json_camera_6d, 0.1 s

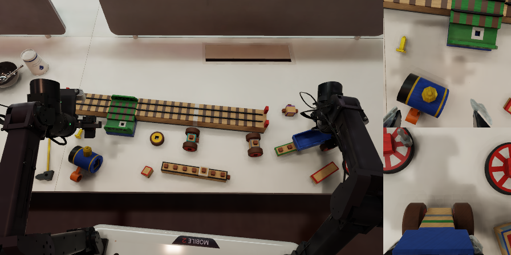R 453 17 853, 46 28 84, 25 87 -43, 52. L -323 5 752, 0 10 99, 100 1 0, 63. Camera 878, 0 -44 -90
{"right": {"position": [0.453, 0.017, 0.853], "rotation": [0.853, -0.403, -0.331, 0.246, 0.871, -0.425], "gripper": 0.052}, "left": {"position": [-0.323, 0.005, 0.752], "rotation": [0.008, -0.995, 0.100, 1.000, 0.008, -0.003], "gripper": 0.063}}

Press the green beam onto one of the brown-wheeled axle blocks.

{"right": {"position": [0.454, 0.018, 0.859], "rotation": [0.848, -0.404, -0.342, 0.248, 0.874, -0.418], "gripper": 0.010}, "left": {"position": [-0.323, 0.005, 0.752], "rotation": [0.008, -0.995, 0.100, 1.000, 0.008, -0.002], "gripper": 0.064}}
